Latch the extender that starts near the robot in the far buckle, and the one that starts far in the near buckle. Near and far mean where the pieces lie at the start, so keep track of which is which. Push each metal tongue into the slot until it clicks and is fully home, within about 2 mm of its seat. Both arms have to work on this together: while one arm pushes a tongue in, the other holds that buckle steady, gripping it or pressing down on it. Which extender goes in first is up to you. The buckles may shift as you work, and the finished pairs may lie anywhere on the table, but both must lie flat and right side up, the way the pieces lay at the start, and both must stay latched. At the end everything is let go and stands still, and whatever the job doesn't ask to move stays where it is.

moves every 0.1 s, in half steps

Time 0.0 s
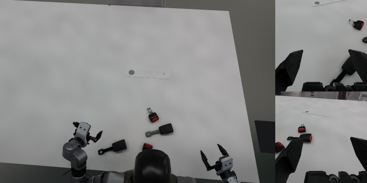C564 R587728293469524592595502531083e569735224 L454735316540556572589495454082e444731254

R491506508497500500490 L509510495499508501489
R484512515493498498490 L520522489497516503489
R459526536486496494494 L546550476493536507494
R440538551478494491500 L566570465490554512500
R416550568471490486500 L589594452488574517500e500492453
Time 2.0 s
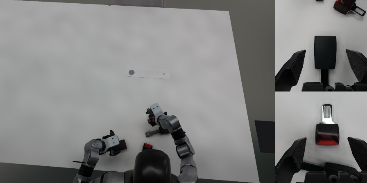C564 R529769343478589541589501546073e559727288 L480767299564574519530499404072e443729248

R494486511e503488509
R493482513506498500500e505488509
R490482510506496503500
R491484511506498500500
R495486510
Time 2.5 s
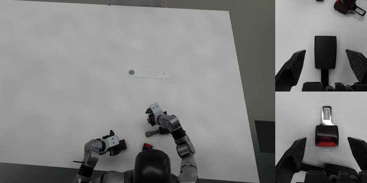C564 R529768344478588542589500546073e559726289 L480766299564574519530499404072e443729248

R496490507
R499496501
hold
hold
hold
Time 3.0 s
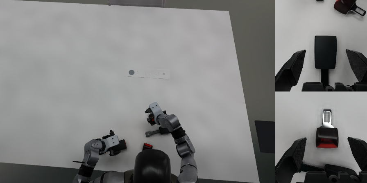C564 R528767344478588543589500546073e559726289 L480766299564574519530499405072e443730248

hold
R501512501 L500512500
R501524501501500499500 L500526500
R504540502 L501542499500502500500
R507550502503500497500 L503552497
R506542503 L503546497
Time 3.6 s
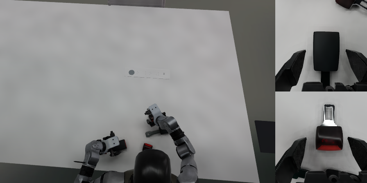C564 R528773344478587543588499547073e559727288 L480773299564574519530499405072e444731248

R504534504 L503536500
R506520503500502497493 L503522500501502501493
R503512500500502497493 L503512500500502500493
R499506499500500500490 L504504499500502500490
R500504500500500500494 L504502499500502500493
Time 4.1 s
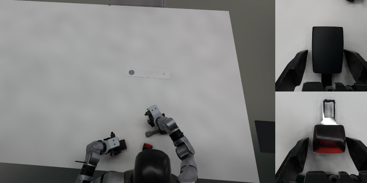C564 R528776344479587544588498547063e559728287 L480776299564574519529500404062e445732248

R500502500500500500469 L504502499500502500469
R503500500500500500472 L504500499500502500472
R501500499500500500483 L503500500501500499483
R500500500500500500483 L501498499501500499484
R501490499500500500483 L501490499500500500484
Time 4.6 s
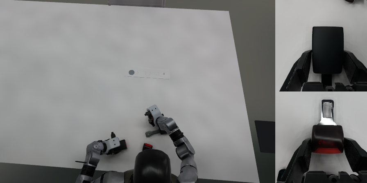C564 R528777344479587544588498547051e559728287 L480776299564574519529500404049e445732248

R500482500 L500482500
R488474490500488500490 L490474515500510500490
R477468481501478501490 L484468529501522499490
R450474456501452501490 L469478554501540499490
R427484434501430501490 L458490567499552499490
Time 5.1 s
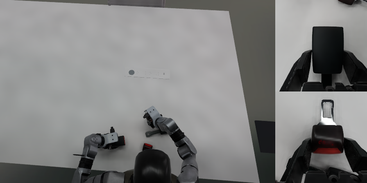C564 R524773339472588539579498561051e561727287 L477771307566574510513502401049e444730257

R411494414500412500490 L457510557496548498490
R400496402501402501490 L462522536494538500490e516480592
R404498404501406501490 L474528511494520500490e507482551
R412502410500412500490 L486524500497510500490
R436510432500434500490 L493512498
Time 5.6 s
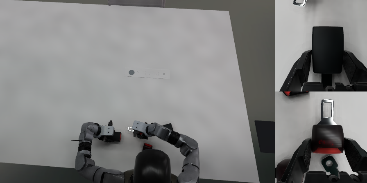C564 R503772320453587514524498597051e562722290 L471776312566575492490498400049e446728273

R452516452500450500490 L498498507
R475518477500474503490 L501492510
R492516497501490501490 L500492508e490482507
R494508503 L500492508e490482507
R498504504 L500494506
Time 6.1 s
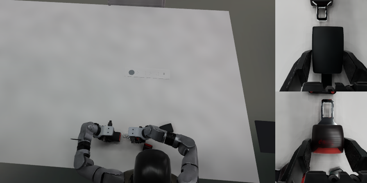C564 R499775315452588506508498600051e559722291 L471776312566575492490499401049e445726274

R497498503 L504494507
R496496501 L497494508
R494496503 L498494507
R493496501 L498496504
R496496501
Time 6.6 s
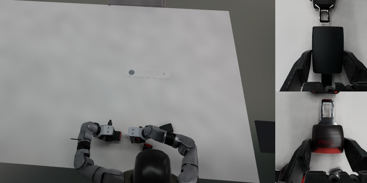C564 R499776315452588505507498600051e559722291 L471775313567574494491500400049e445726274

R497498503
R497498503
hold
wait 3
R497500497500502500490 L500502500
R496502493497504500490 L500504500
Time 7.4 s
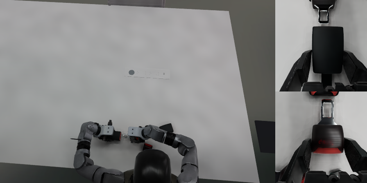C564 R498775315451587506509498600051e559722291 L471775313567574494491500400049e445726274

R493502490 L500504500
R489502488497504500490 L500506500
R486500491 L501506499
R486500494 L501504499e496488507
R483500499 L500504497e496486507
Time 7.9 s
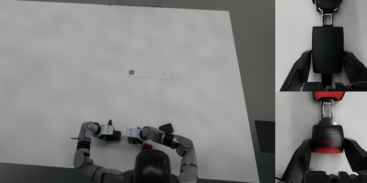C564 R496776314451587506510499599051e556723291 L471776314566575494491500400049e445725275

R482502501 L502504496
R476500504 L503504497
R474500505
R469498505
R466496505 L500500500
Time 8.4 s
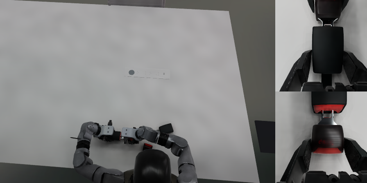C564 R490776314452587505511500599051e551723291 L471776313566575494491500400049e444724275

R466496505501498501490 L503498500
R466494502 L510498499499502496490
R473492501501496504490 L510498499e498490507
R482494501 Le497488508
R484494498 L504498499
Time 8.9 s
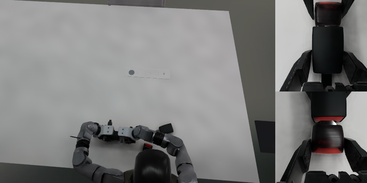C564 R486776315452588505511501599051e546723292 L471776313566574494492499400049e444723276

R486494500504498504490 L507500499
R487492498503496506490 L507498502
R486490497503496506490 L507498502
R486490497503496506490 L506498500
R485490495503496506490 L506498500
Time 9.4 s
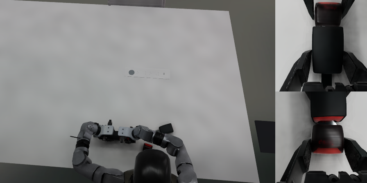C564 R487776315453588506512500599051e546723292 L471776313567574494492499400049e444723276

R486492497503496506490 L506498500
R486492497501496504490 L504498499
R486492497501496504490 L504498499
R486492497501496504490 L504498502
R486492497501496504490 L506500500
R486492497501496504490 L504500499
R486492497501496504490 L504500499
R486492497501496504490 L504500499
R486492497501496504490 L504500499
R486494497501496504490 L504498499
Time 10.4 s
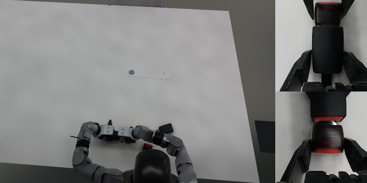C564 R487776315453588506512500599051e546723292 L471776314567574494492499400049e444723276

R486494497501496504490 L504500499
R492498500 L503502500
R497502500501498501490 L501504501
R497502500501500501522 L501504501500500500523
R496500498499500501522 L501504499500500500523
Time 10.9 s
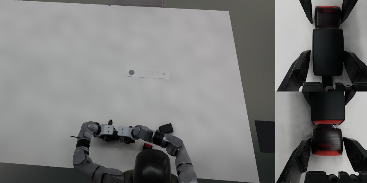C564 R484775315450586506510498599062e546723292 L473776314568573494490501401061e444723276

R503504497497500497517 L494506497498498504518
R518512502496504493500 L483510497497496506500
R520504501497504491500 L483500497496496507500
R518492502499504493500 L480490497496496507500
R516472499497502494500 L486468497497496506500
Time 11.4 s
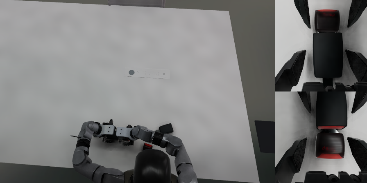C564 R483773315450586505509499600072e546722292 L473774314568573493489501401071e444722276

R516456502 L487452498498496504500
R528464495497486494500 L490456501e479460492
R540478487497470491500 L493470501e487468498
R560496476499444487500 L493490498
R572506465499424484500 L492502497497496503500
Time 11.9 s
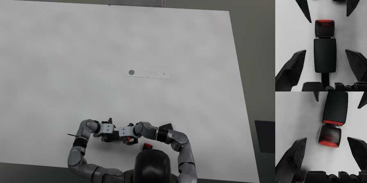C564 R489766312452587494486499599072e551715295 L473767313568573493489500401071e441716275

R586510463503410483500 L490504501498496504500
R590510459506402483500 L489502502498496504500
R593510462508400485500 L489502502498496504500
R594508463508400485500 L489502502498496504500
R587508470509410486500 L489502502498496504500
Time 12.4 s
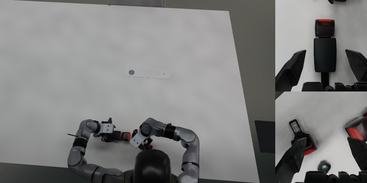C564 R505766301473591470423498563072e559709297 L472767313568573493490500401071e441716275

R581506478512420489500e526496495 L492502500
R561506489509444492500e520500495 L494502500
R545504496506464495500
R524500502503486497500
R518502508 Le498490504
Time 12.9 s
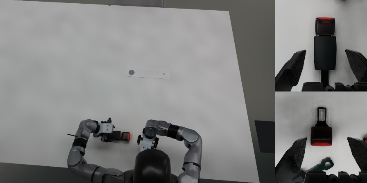C564 R514766297487593467405498530072e561708296 L471767313567574493491499400071e440716275

R513502507502504496500 Le498490504
R511504509502506496500
R511504509502506496500
R512504510502508496500
R510504507502506496500
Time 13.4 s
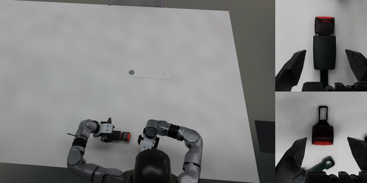C564 R515767298488594468405498531072e562708296 L471767313567574493491499400071e440715275

R505502506
hold
hold
hold
hold
R503514497
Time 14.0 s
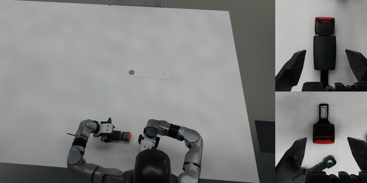C564 R516767298488594468405499532072e562708296 L471767313567574493491499400071e440715275

R507526496
R507544493
R504552493
R502546496
R500536500
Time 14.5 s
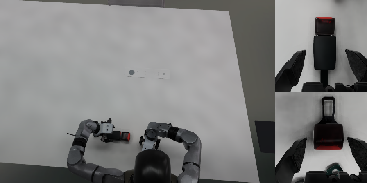C564 R517776298489594468406500533072e561712295 L471767313567574493491499400071e440715275

R499520499500498500494
R499510496500498500494
R499504496499498501490
R497502494499498501493
R499502496499498501469
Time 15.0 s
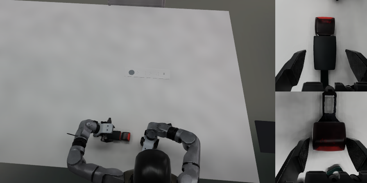C564 R517777298489594469405499533056e561713295 L471767313567574493491499400071e440715275

R497500494499498501472
R497500494499498501483
R499500496497500500483
R500492497499500499483 L500498500
R500482497 L500496500
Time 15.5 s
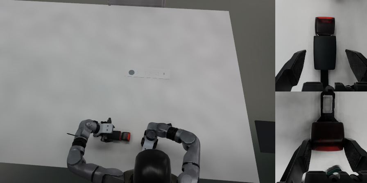C564 R517777297489594468405500532051e562713295 L471767313567574493491499400071e440715276

R518474502500514500490 L514494503500498500500
R535468511501526501490 L528496504500496497500e498490504
R573476519501552501490 L563496506499492496500
R594484521501570504490 L589500507497490494500
R625492525500590503490 L619504506497486491500
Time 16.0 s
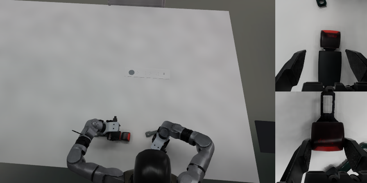C564 R533774300480594473421501562051e576709289 L482766316569573498496501400071e441714277

R631492528501598504490e597484414 L634504508497484491500
R629492532503596503490e577486416 L641502510497482491500
R621490538506590503490 L641502510497482491500
R588494538507568502490 L637502511499480493500
R568504529504552502490 L637502511499480493500
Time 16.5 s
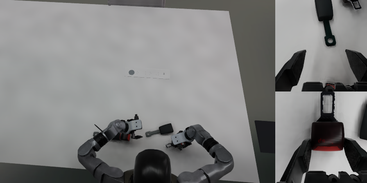C564 R559774306468594490473501596051e591706274 L513766319574567508510500400071e451722285

R533510518504528502490 L635502513500482494500e589558537
R521512513503514500490 L634502514500482494500e602556530
R511506509503506500490 L618500520504482496500
R507502507 L600500527504480499500
R507498504 L573500519504486499500
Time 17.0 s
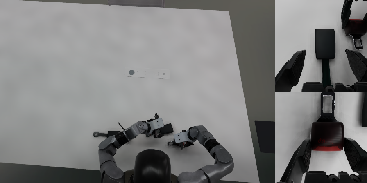C564 R562776307467594493481500598051e591707273 L541766321576563516522498402071e470731291

R504496504 L551498513504492499500
R504496504 L524498508506496500500
R504498504 L517494501
R504498504 L511492498
R503498503 L510492496
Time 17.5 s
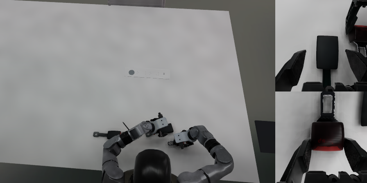C564 R562776308467594494482500598051e591707273 L544767323575563520526499403071e475732292

L510492496
L511492495
L510492496
L507494499
L504496499
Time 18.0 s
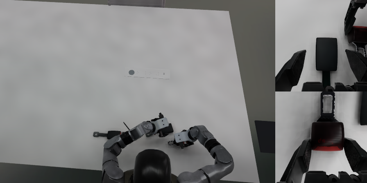C564 R562776308467594494482500598051e591707273 L545766323575563520525500403071e475732292

hold
hold
hold
hold
L501514499
L504526499499502499500
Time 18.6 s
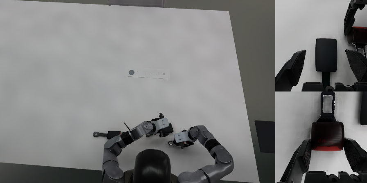C564 R562776308467594494482500598051e591707273 L546767323576562520525501403071e476732292

L503544497
L500556497
L500550497
L500538497
L497524497500502500495
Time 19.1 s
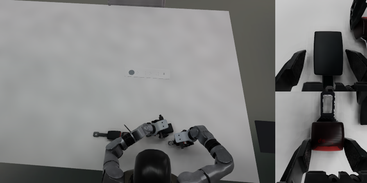C564 R562776308467594494482500598051e591707273 L546775323576562520525501403071e477734290

L499516496499502499495
L499508496497502500490
L497506497499500501492
L499506496499500501468
L499504496499500501472
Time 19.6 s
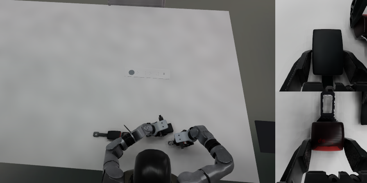C564 R562776308467594494482500598051e591707273 L546776322576562519524500403049e477734290

L499502496499500501484
L499502496499500501484
L499494496500500500484
L499486499
L478476488
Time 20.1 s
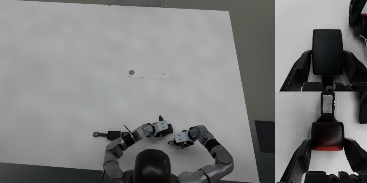C564 R562776308467594494482500598051e591707273 L545776321575563519524500403049e475735289

L457466480499502499490
L436468456502504496490
L434472436502508493490
L464478418502510493490
L500474418504510493490
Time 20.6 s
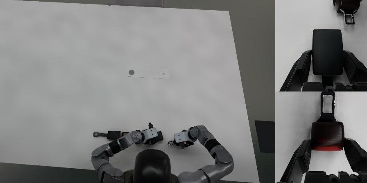C564 R562776308467594494482500598051e591707273 L532774309575564515521499402049e461735282

L532482432503508492490e504524469
L533500450502506496490e516524476
L522510479
L513510496506500497490
L506508500
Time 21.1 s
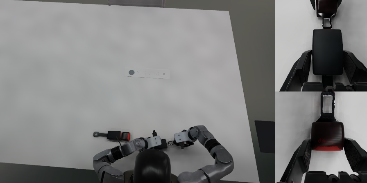C564 R562776308467594494482500598051e591707273 L536775300577563513518498402049e463739278

L506500503
L506494503
L504494502
L504494502
L504494502
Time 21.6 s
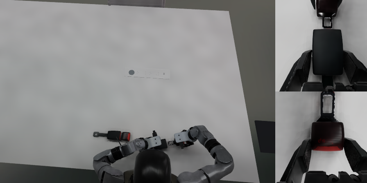C564 R562776308467594494482500598051e591707273 L536775301577562513518499402049e463739278

L504496502
L503496500
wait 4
R499500501
R497500503500502500490
R491500503
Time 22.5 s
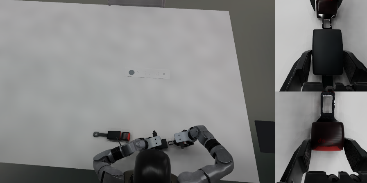C564 R563776308467594494483500599051e591707273 L537775300578562513518499402049e463739278

R486500502
R479500501
R475500499
R468498498
R465500498
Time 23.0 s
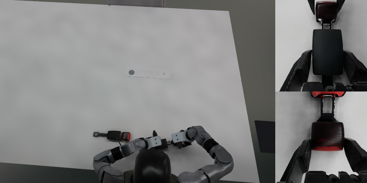C564 R559776308467594495484500599051e591707274 L537775301578562514518499402049e463739278

R459500495 L501498501
R458500493 L503498500
R459500492500498503490 L504496499
R459500492500496506490 L507492499
R461498493498494507490 L510490499
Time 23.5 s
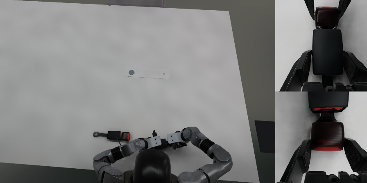C564 R552776307467594495485500599051e590707275 L536775301577563514518499402049e463739278

R470498495500494506490 L510492499
R484500498 L506494500
R484498498 L506494500
R484498498 L507492499
R485498495498496504490 L507494499
